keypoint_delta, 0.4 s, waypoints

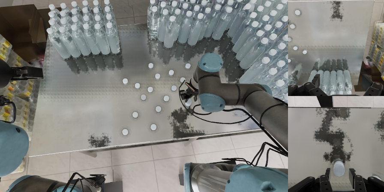R 217 797 351, 0 100 0, -99 0 -11, 42. L -369 453 279, -5 88 46, -99 0 -10, 87. Camera 866, -2 91 42, 100 2 0

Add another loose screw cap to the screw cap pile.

R571537585495500500504500501
